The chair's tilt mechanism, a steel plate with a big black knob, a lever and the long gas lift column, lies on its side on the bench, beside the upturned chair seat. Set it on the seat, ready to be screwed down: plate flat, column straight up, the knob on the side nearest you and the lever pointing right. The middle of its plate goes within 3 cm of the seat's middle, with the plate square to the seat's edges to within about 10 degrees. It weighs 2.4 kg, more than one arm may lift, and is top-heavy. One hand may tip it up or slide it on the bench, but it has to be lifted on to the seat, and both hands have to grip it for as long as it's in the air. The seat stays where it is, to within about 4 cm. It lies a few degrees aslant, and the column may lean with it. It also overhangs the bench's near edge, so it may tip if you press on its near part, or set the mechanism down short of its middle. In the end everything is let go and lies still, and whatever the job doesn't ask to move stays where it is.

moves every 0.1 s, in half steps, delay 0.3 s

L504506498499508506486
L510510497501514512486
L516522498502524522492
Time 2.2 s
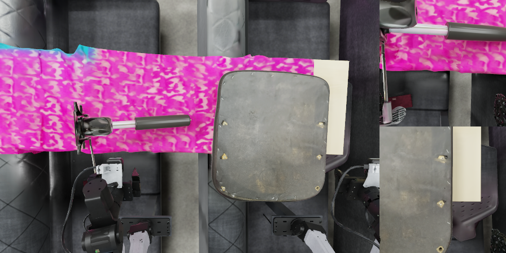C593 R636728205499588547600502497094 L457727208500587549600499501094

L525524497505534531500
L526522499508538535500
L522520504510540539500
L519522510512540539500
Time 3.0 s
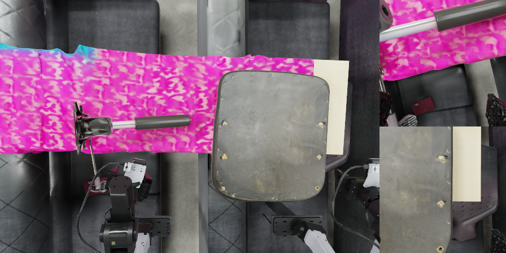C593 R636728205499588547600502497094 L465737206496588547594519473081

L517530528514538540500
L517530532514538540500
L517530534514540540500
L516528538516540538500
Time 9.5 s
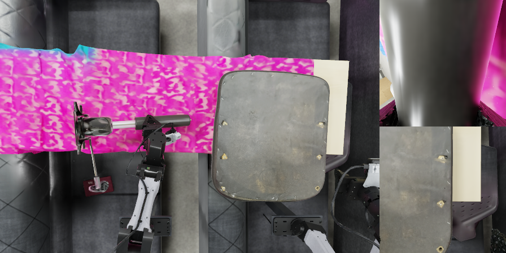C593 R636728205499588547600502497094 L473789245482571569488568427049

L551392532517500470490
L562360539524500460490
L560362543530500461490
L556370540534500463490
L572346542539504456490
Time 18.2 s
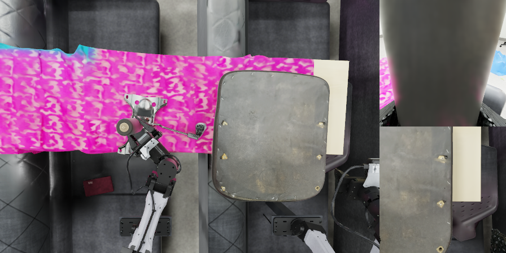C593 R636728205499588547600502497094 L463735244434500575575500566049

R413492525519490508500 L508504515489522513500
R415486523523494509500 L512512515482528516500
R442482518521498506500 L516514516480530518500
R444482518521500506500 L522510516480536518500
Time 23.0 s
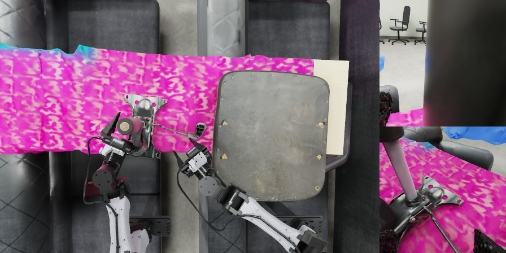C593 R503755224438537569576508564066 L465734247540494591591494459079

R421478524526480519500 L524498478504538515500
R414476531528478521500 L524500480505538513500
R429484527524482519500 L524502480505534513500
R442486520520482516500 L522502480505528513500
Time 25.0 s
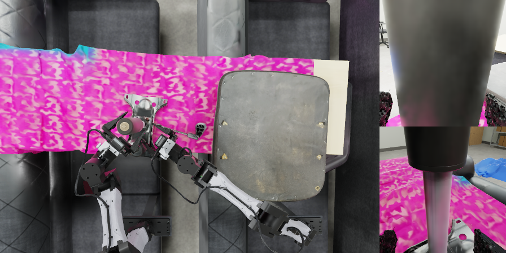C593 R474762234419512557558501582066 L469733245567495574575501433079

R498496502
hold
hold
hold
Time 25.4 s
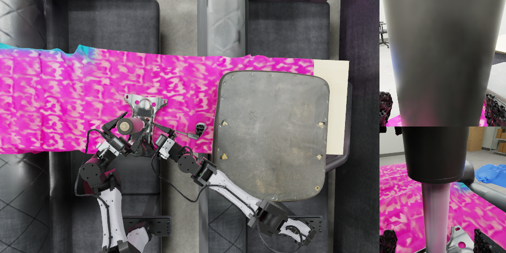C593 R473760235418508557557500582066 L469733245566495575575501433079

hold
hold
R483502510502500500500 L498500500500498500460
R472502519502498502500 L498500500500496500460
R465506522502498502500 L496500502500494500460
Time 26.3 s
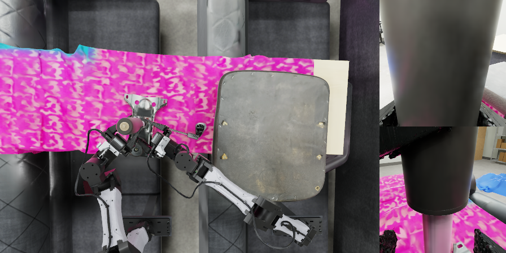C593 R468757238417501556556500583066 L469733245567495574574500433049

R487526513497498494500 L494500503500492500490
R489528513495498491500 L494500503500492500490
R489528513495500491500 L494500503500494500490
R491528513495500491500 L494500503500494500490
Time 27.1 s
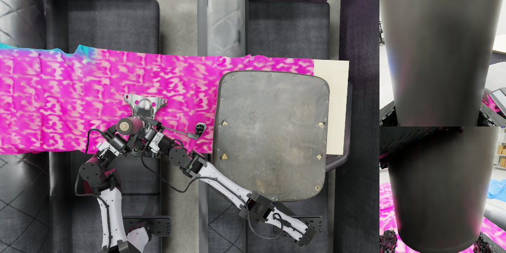C593 R463756241417496555555500584066 L469733245567495574574500433049

R504524504495500491500 L496500504
R504524504495502491500 L496500504
R504520504495502493500 L496500504
R502516502497502494500 L496500504
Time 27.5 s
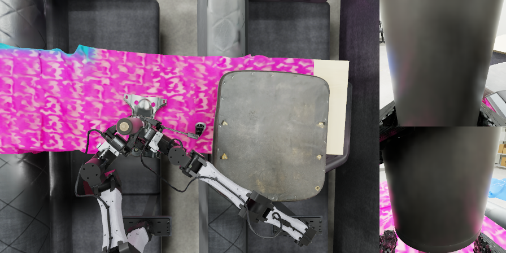C593 R463757241416498555555500584066 L469733245566495575575500434048

R502512502 L496500504
R502506502 L496500504
L496500502
L496500502
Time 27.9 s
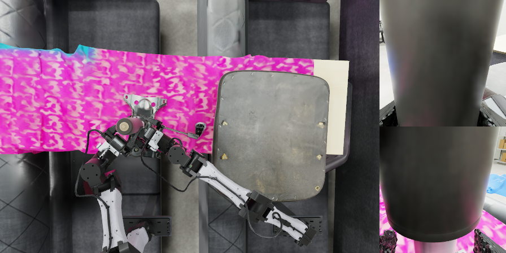C593 R463760242416501555555500584066 L469733245566495575575500434048

L496500502
R500498500500500500460 L498500502
R500498500500500500460
R500500500500500502460
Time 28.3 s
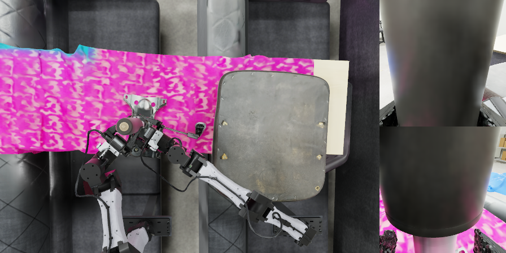C593 R463760242416502555555499584066 L469733245566495575575500434048

R500498500500500502473
R500498500500500500473
R500498498500500500473
R498484496 L496486498
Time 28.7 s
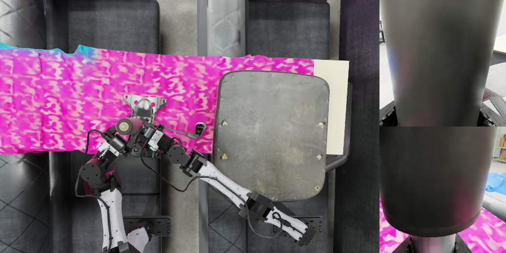C593 R463760242416502555555500584027 L469733245566495575575500434048

R497470492 L497470494
R496454485 L495454487
R496438479 L494438483
R498424478 L496424477
R500410478 L497408474504504498490
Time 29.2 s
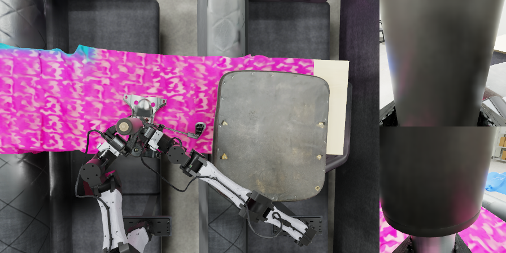C593 R463760242416502555555500584027 L469733245565496576576500435048

R502410480 L499408476506506497490
R504412484504506502490 L498410478509508495490
R505412487506506505490 L502410480511510495490
R505410487505506507490 L502408480513510493490
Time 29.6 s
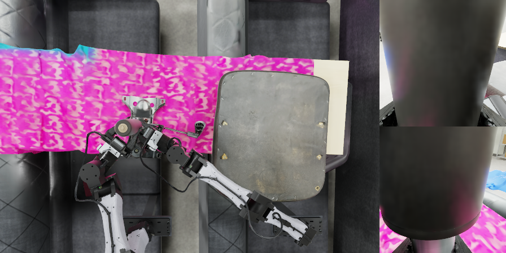C593 R462760241415505553553500585027 L468733244562500578578499438049

R505412487505506507490 L502408480513510493490
R505412487505506507490 L502408480513510493490
R505414488505506509490 L504410482513510493490
R507414491505506511490 L506412485515510496490
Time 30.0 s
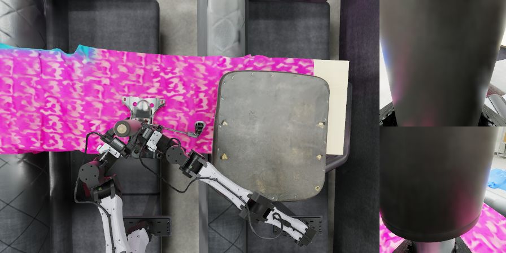C593 R462760240415506553553500585027 L468733243562501579579499438048

R507414495505506511490 L507414489517510496490
R507416495507506513490 L509416489517510496490
R507416495507506513490 L509418489519510496490
R508420497507506513490 L511422489520510498490
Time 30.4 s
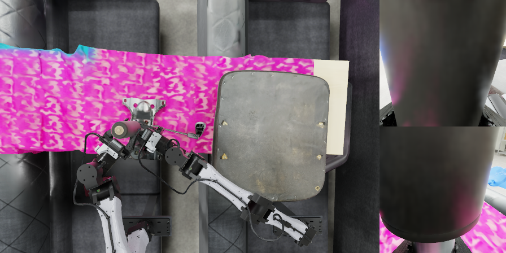C593 R462760239415508553553499585027 L467733242562503579579496438049

R508424499507506513490 L515426488522510502490
R508430501507506513490 L517432488523510507490
R506438501507504513490 L519440488525510509490
R504450498505502513490 L517452488523508510490
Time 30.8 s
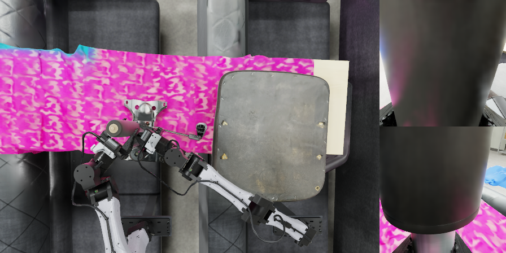C593 R462758239416509553553499585027 L466731243562502579578490439049

R500462498503500512490 L515466490521506510490
R500474500501500512490 L513476493519504510490
R500480500499500512490 L513482495519504510490
R500482500499500510490 L511484495517504510490
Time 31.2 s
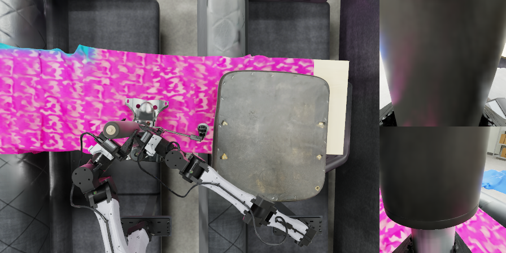C593 R463752239417507555555496583027 L466726242563500578578490438049

R500482500499500510490 L508484497517504510490
R500484500499498510490 L506486497517502508490
R500486500499498508490 L506486497515502508490
R500486500497498508490 L506486497515502508490
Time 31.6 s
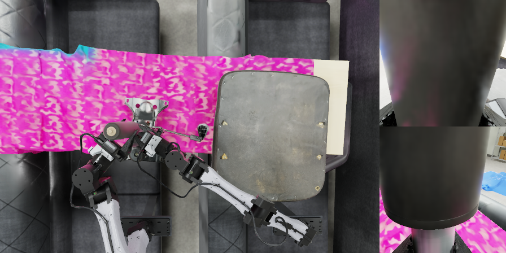C593 R463752239417506556556496583027 L466725242563499578577492437049

R498488498497498508490 L504488496515502508490
R498490498497496508490 L504490498513502507490
R498490498497496508490 L504490498513502507490
R495472489497496506490 L503472490513502507490
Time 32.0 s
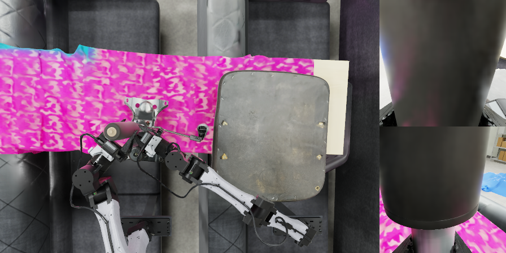C593 R463751239417505556556496583027 L466724242563498578577492437049

R494452479497496506490 L502456482513502507490
R493424469499498506490 L501432470513502507490
R496398463 L500410460513502507490
R500366448 L506378442512504505490
R507344436 L511356433512506505490
R524336430 L526350426510508503490
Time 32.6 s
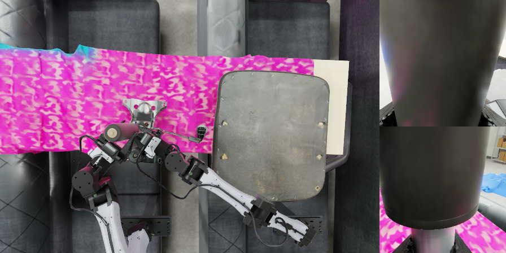C593 R462749237417503556556498583027 L466722240562498578578494438049

R536342427 L538354424506510503490
R567370441497500494490 L567380441502508502490
R593402458495500493490 L593410460498508504490
R603446479493498493490 L604452489494508503490
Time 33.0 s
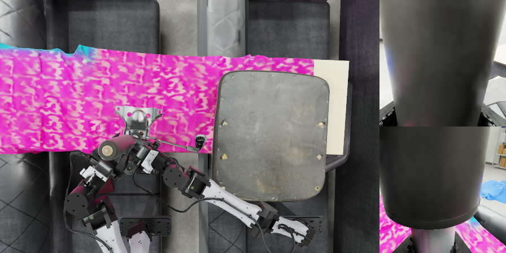C593 R461729229417499555555499583027 L466702231560495580580498440048

R597476498494498495490 L599482513491504505490
R585494511496496498490 L590500526493500507490
R551502511498494498490 L558510524495498508490
R555498512502494498490 L560504522499500508490
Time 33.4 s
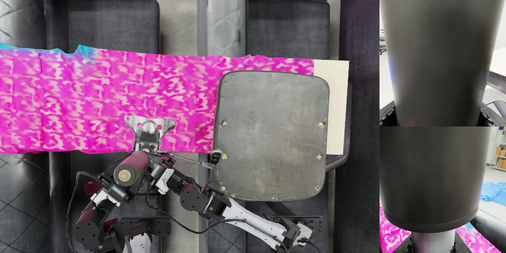C593 R475711221417500556556500583027 L480684223563494578578500437048

R567490515506496501490 L572494522503502508490
R591484518510500501490 L596486522505504509490
R571476518512502499490 L575476518509506507490
R572474524514502499490 L576476522511508507490
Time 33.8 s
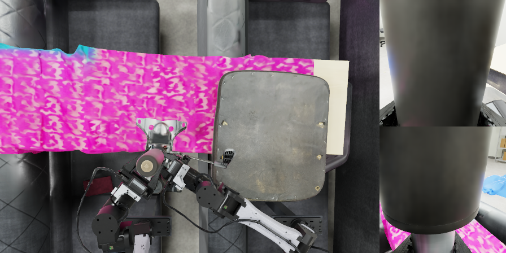C593 R484713221416503553554506584027 L490686225560500580580497440048

R577482532514502498490 L583482529509508507490
R597488536514504498490 L603486537509510507490
R579486535515506496490 L583484533510510505490
R579484533517504496490 L583482529512510503490
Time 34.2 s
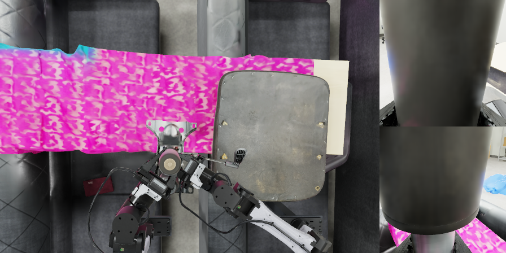C593 R494713221414502551551508585027 L500686226559502581581498442048

R583482531518504498490 L588480527514508503490
R603482533518504498490 L607480530514510503490
R583476533519506496490 L588476527516510504490
R583474531519506496490 L586474525518510502490
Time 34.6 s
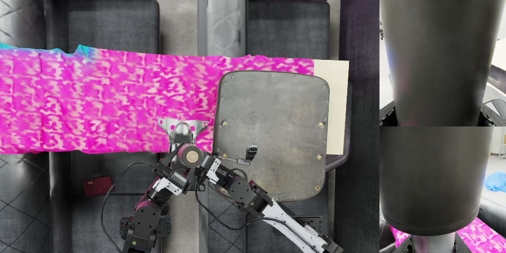C593 R504714223414503551551511586027 L511688228558506581581498442049

R587474529520506498490 L592472524520508502490
R607474532520506500490 L612472526520510502490
R589470532520508498490 L594470526520510502490
R587470531520508498490 L590470526522508500490
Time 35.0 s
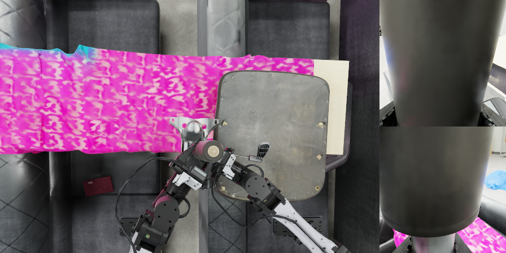C593 R515716225413503550550512586027 L522690231558509581581498442048

R590470528522506500490 L592470522522506500490
R608472528522508500490 L610470522522508500490
R588470527520508500490 L590468522522508498490
R588470527520508500490 L588468521522506498490
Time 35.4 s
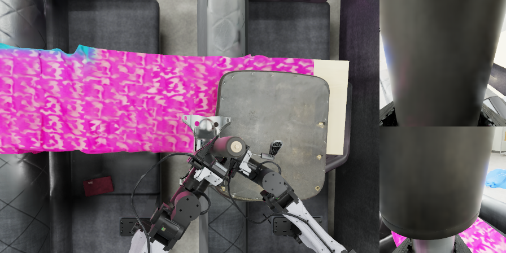C593 R526718227413503549549513586027 L533691232559511580581499441048

R590472526520506500490 L590470520522504498490
R606474523520508502490 L609472520522506498490
R586472521520508500490 L589472517522506498490
R584476519518506502490 L587476517522504498490
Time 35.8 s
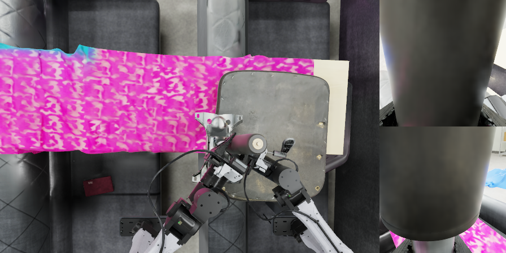C593 R537719229413503549549513586027 L545693234559512580580500441048

R586476519518506502490 L589476515522504498490
R605480519518506502490 L605478517520504498490
R585476517516506502490 L585476515521504496490
R583480515516506502490 L583480513521504496490
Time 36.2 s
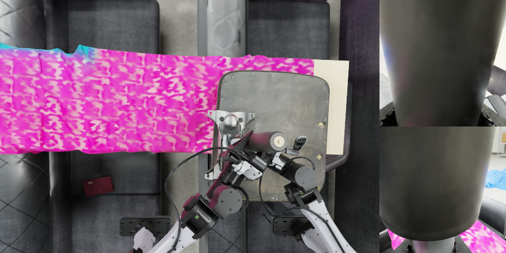C593 R548720230413501549549513586027 L556694236559512580580502440048

R585482513516504502490 L585484511521502496490
R601488513514506501490 L601488513518502498490
R583484511514506501490 L583484513519504496490
R580488508512504501490 L579490510517502496490
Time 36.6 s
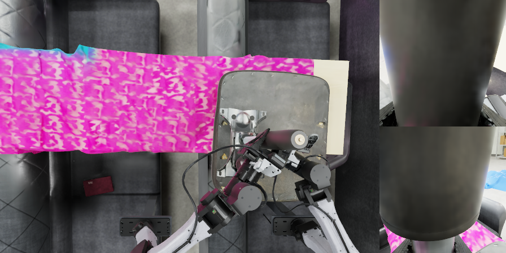C593 R559722232413500550549513586027 L568696237559512580580503440048

R578492508512504501490 L575494510517502496490
R584496507512502501490 L583498511517500496490
R578498506510502501490 L575500512515502496490
R564498505508502499490 L561502511513500493490
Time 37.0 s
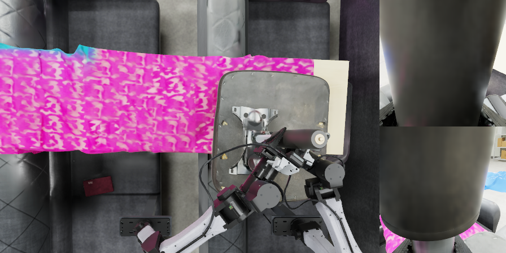C593 R571725233414498551550512586027 L580699237560512579579505439048

R552498506508502499490 L549502511513500493490
R546498507508502501490 L543502513513500493490
R543500509508502501490 L540504516513500495490
R541500510506504499490 L536504518513500493490
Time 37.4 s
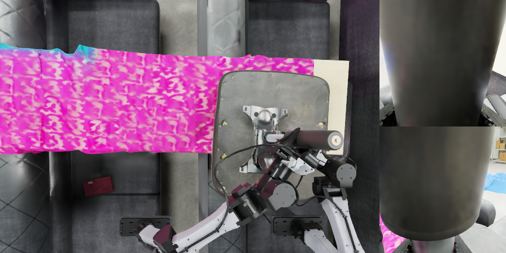C593 R580727232414497551550511586027 L589701237560511579579506439048

R537500514506502499490 L532504521511498493490
R535504514 L532508521511498493490
R535506516 L532510521511498495490
R533512516 L532516523509498495490
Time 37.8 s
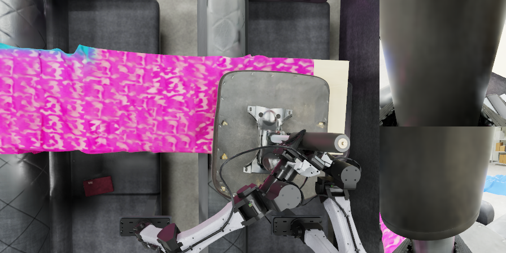C593 R584728232414496550550510586027 L593702236561510578578507438048

R526510517 L528516525509498495490
R522508518 L524514525509498495490
R520506518 L520510524509498495490
R518504518 L518510524509496495490
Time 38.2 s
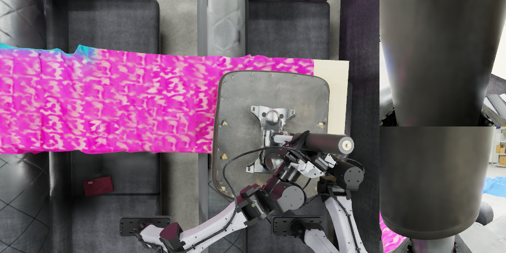C593 R587728231414495550550509586027 L596702235562509578578507438048

R518504518 L518510524509498495490
R518504518 L518510524509498495490
R518506518 L518510524509498495490
R518506518 L518510524509498495490
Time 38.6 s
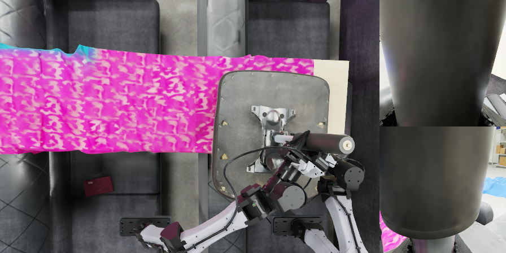C593 R587728231414494550549509587027 L596702235562509578578507438048

R518520520502502498490 L515526526509494495490
R518536520502498496490 L515540528511490493490
R518550522502496496490 L513554528511488493490
R518562520503494494490 L511566527511486491490
R514558518501496494490 L507564527509488493490
R513550513501498492490 L503556525509490495490
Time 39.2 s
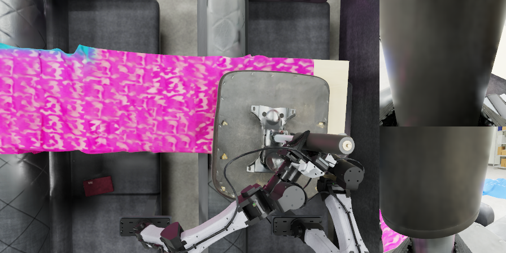C593 R587730232413493548548508587027 L596704235561508579578508439048

R511542511501500492490 L504548521506492497490
R509542511501500492490 L502548520506492499490
R507538513501500494490 L502544520506492499490
R507540513501500492490 L500546520506492501490
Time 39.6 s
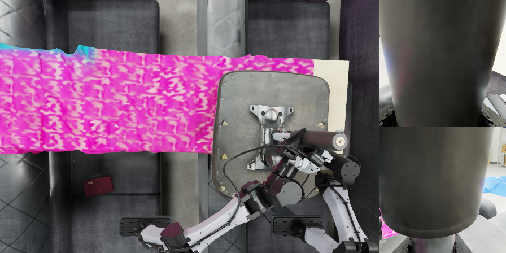C593 R588737233412495546546508588027 L597711236559508580580507440048

R505544511499500492490 L500550520504492500490
R505548511497500492490 L498556520502492500490
R503548510497500492490 L498556520502492502490
R501552510495500491490 L498560518500492502490
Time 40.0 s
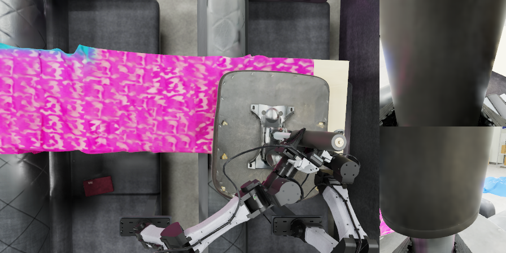C593 R589739233412495546546506588027 L597712236559506580580507440048

R501558510493500491490 L498568518498492504490
R501564510493500491490 L498572518498492504490
R501564510493500491490 L498572520496492504490
R501562510493500491490 L498572520495492506490
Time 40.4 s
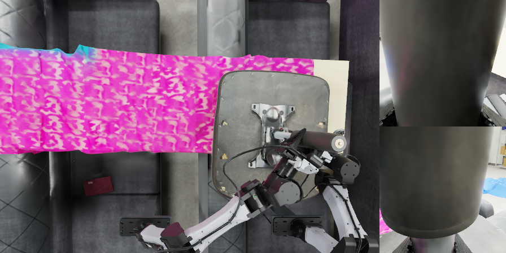C593 R590739233412495547546505588027 L598713236560505580580507440048

R501562510491500491490 L498572522495492506490
R501562510491500491490 L498572520495492506490
R501562510491500491490 L498572520493492505490
R501562510491500491490 L498572522493492505490
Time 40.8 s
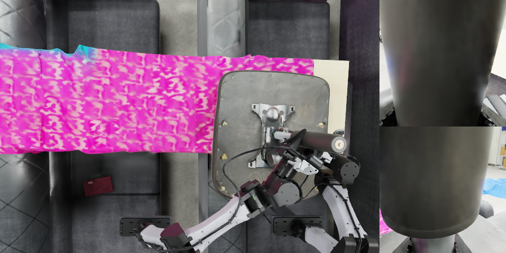C593 R590739233412494547546505588027 L598713236559504580580508440048

R501562510491500491490 L498570520493494505490
R501560510491500491490 L500570520491494507490
R501560510491500491490 L500568520489494507490
R501560510489500491490 L500568518487496509490
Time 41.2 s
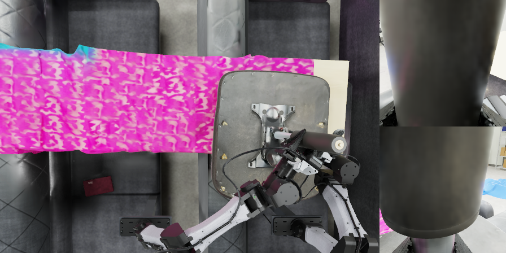C593 R589739233412494546546504589027 L598712236559501581580508441049

R501560510489500491490 L500568518487496509490
R501560510489500491490 L500566518487496511490
R501560510489500491490 L500566518487496511490
R501560510489500491490 L500566518487496511490
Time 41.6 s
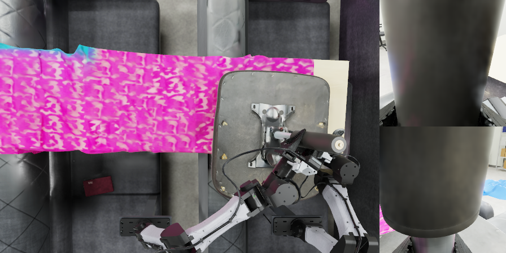C593 R589739233411493546546504589027 L598712236559499581581508442049

R501552508491500493534 L500560516489496509517
R501544506493500493534 L499552514491498509517
R514534498494500495527 L490540499493498507516
R526518485496500498500 L486546478499500524500
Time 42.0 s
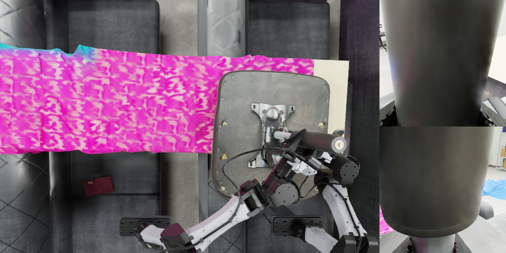C593 R589739233411493546546504589030 L598712236559498581581507442049

R549518473496500500500 L469544454503498530500
R565522461492500499500 L456540441504496535500
R557520460492498499500 L457538451504494535500
R570510469488514497500 L454530459502490538500
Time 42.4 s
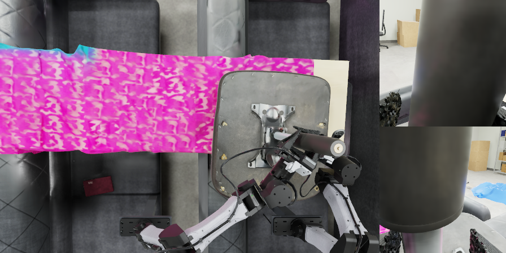C593 R592738233412492547547501588060 L596710234559492580580494440065

R559506470487518495500 L451524469498488540500
R546508465483518492500 L449522470498486542500
R537522476479516494500 L452526475495486544500
R538524484469524493500 L463526474491488551500
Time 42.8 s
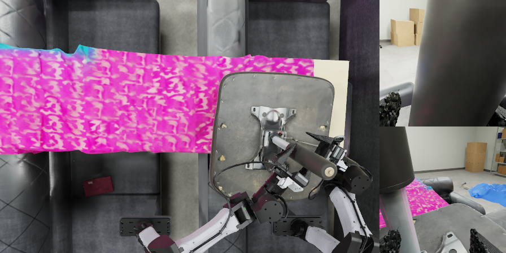C593 R603737227413491549549498587060 L592709223562492578578494437065

R540518486461532492500 L487552466481496566500
R531520491464528494500 L514594477478500574500
R524524499470522495500 L528616481482504575500
R518540502472516499500 L532632485486506573500
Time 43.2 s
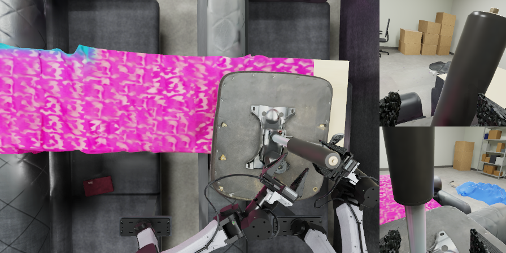C593 R608730222418495557557494582060 L580693219555485582581486443066

R513554505474510501500 L536632488488506571500
R510548505478508502500 L534624487491506569500
R508542503482506500500 L534620487491506567500
R508540501482504500500 L531614489491506563500
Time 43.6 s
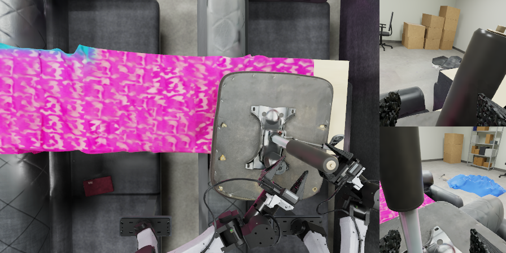C593 R611727221423499564564497577060 L578690218554491583582486445066

R506536501484502500500 L525604497494504558500
R502532498486502501500 L518594502494502552500
R500526498486500501500 L512580503495502544500
R498520498488500503500 L506562501494502536500
